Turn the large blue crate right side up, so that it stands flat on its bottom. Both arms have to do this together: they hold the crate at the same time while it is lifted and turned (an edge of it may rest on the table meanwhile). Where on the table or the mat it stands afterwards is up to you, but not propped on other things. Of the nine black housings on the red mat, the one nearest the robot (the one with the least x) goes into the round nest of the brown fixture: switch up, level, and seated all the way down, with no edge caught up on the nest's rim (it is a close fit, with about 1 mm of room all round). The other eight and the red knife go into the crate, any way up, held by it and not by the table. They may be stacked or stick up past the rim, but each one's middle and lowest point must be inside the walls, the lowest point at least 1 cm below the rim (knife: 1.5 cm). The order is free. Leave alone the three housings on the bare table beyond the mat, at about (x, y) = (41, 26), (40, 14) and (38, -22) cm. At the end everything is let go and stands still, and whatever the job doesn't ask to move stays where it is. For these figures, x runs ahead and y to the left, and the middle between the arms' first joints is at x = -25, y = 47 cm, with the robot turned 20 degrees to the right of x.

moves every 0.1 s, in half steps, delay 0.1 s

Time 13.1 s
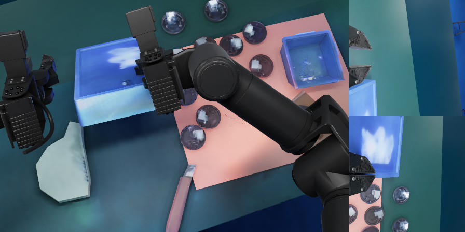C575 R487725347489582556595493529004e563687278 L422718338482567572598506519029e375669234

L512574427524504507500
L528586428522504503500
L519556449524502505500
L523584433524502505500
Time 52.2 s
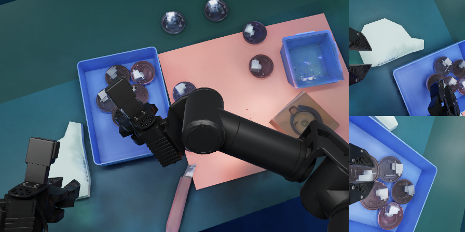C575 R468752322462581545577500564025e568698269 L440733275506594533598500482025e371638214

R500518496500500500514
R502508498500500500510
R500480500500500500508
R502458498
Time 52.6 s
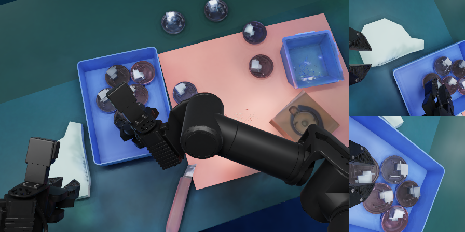C575 R468756321462581545577500564033e568699268 L440733275506594533598500482025e371638214

R523436511500506502509
R545430520500514502509
R590458540500526500507
R620484546498532500500
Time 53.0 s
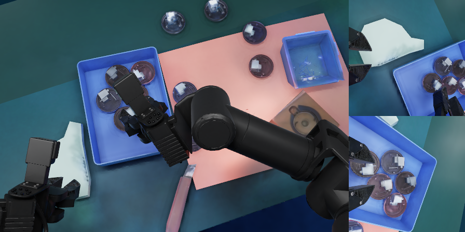C575 R476745323466581547581500559041e573697269 L440733275506594533598500482025e371638214

R641500547496538500500
R643500547496538500500
R643500547496538500500
R645500549498540500500
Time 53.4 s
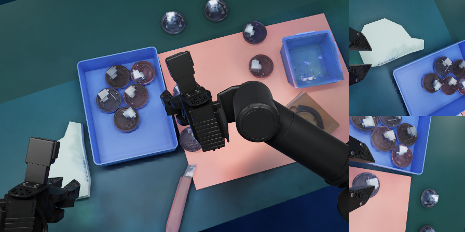C575 R503744333479583552593501536042e586696264 L440733275506594533598500482025e371638214

R645500547498538498500e550498465
R644502545496538498500e544496468
R636514543496538500500
R630526542498536500500
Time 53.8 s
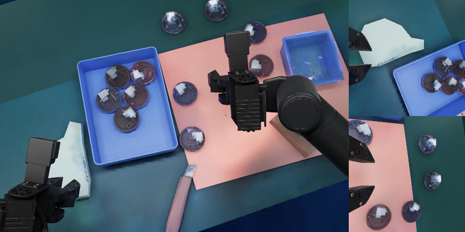C575 R532744343495584554600500509042e597695258 L440733275506594533598500482025e371638214

R593530527498524500500
R561528515498516500500
R526516507498508500500
R510506501
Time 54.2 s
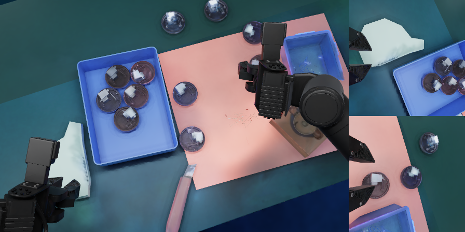C575 R549749349504584554600500493042e601694255 L440733275506594533598500482025e371638214

hold
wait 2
R498508508
R499518518500504500500
R501532524500508500500
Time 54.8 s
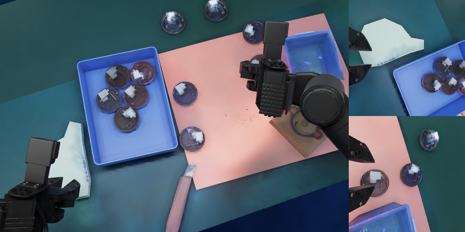C575 R550751350504584553600500492042e600694255 L440733275506594533598500482025e371638214

R497540528500508500500
R499538518
R499530510
R500516506500500500460
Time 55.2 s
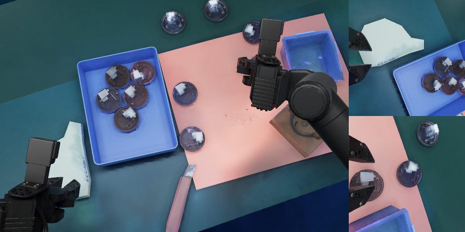C575 R550758354506584553599500488042e596696257 L440733275506594533598500482025e371638214

R500506502500500500460
R500500500500500500469
R500500500500500500477
R500500500500500500477
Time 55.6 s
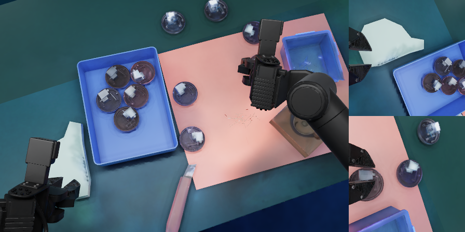C575 R550759355506584553599500488025e596696257 L440733275506594533598500482025e371638214

R500500500500500500477
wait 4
R500478500
R500456500
R478416493502494500490
R457392482502488500490
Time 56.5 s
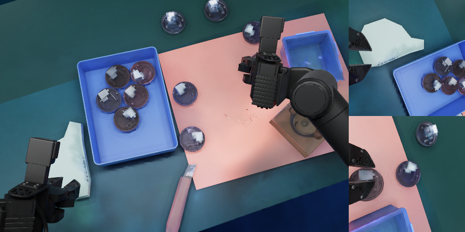C575 R549753354506585552599500488025e596695258 L440733275506594533598500482025e371638214

R414408466504478502490
R385438452504472502490
R365474437500468500490
R364492433500466500490
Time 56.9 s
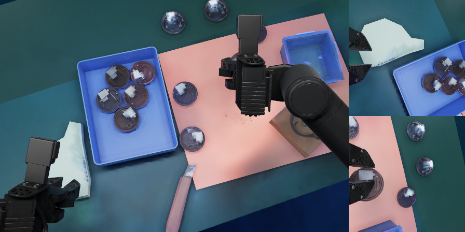C575 R531738345498585553600500504025e593694261 L440733275506594533598500482025e371638214

R362500431500466502490
R364500431500466500490
R364500431500466500490
R362498433500466500490
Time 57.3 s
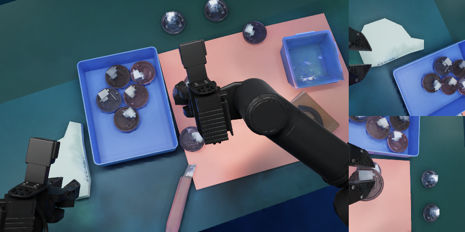C575 R504738331485585551596500527025e583697265 L440733275506594533598500482025e371638214

R383498442502472500490e449490529
R403498451502476500490e461480530
R447502473502486498490
R473504487500494500490
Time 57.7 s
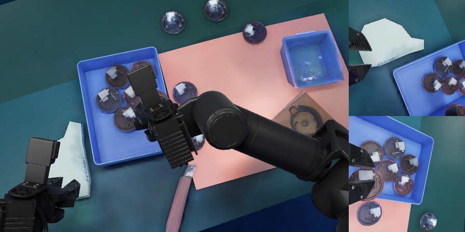C575 R482738320476584548590500545025e573697269 L440733275506594533598500482025e371638214

R492536498
R496564498e512502495
R504582492e514506491
R508578498
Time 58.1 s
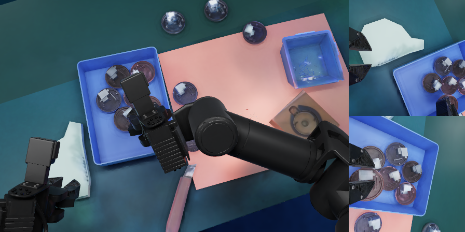C575 R479746320474584548589501546025e572697269 L440733275506594533598500482025e371638214

R504558498
R504540494
R502518498500500500514
R504514496498500498510
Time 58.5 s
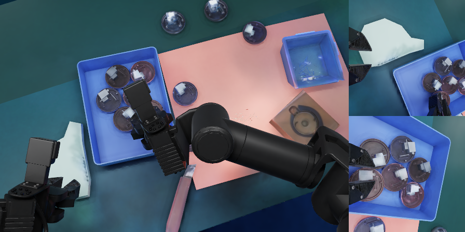C575 R479754320475584548589500546025e573699267 L440733275506594533598500482025e371638214

R504488494498500498508
R502460498
R517440519502506502509
R536434536504512502509
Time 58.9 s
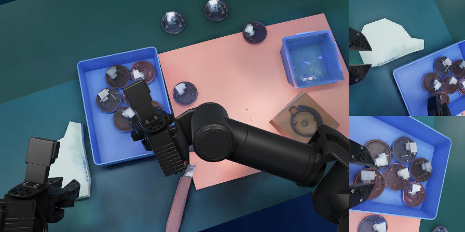C575 R480751319476585547589500545034e574698268 L440733275506594533598500482025e371638214

R571458567506524502507
R596484587506532502500e546482498
R617498594504538500500e548486494
R619498596506538500500
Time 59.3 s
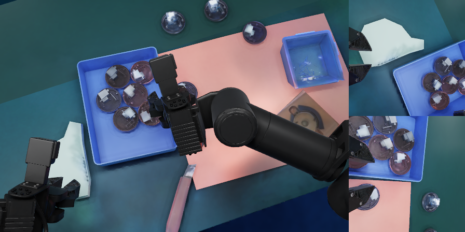C575 R496744333484583553596500529042e581694268 L440733275506594533598500482025e371638214

R619498596506538500500
R619502592504538500500
R619500594504538500500
R619498598506538500500
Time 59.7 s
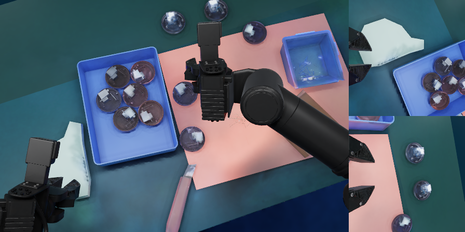C575 R519745352500581559600499502042e586692268 L440733275506594533598500482025e371638214

R613512592506536502500e494502502
R606526585504534502500e484508503
R573536552500524502500
R546530532500516500500
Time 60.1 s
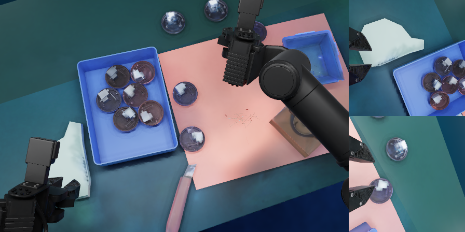C575 R541747370514579560598500478042e586691269 L440733275506594533598500482025e371638214

R519516515500506500500
R504504506
hold
hold
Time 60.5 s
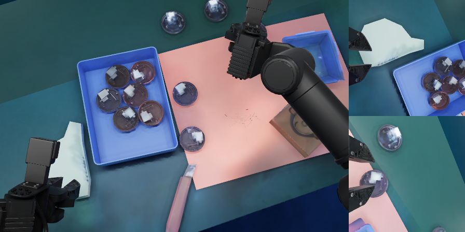C575 R545750373516579560596500473042e584691269 L440733275506594533598500482025e371638214

hold
R502510508500502500500
R505518516500506500500
R507528526500508500500
R508536532500508500500
R507534522
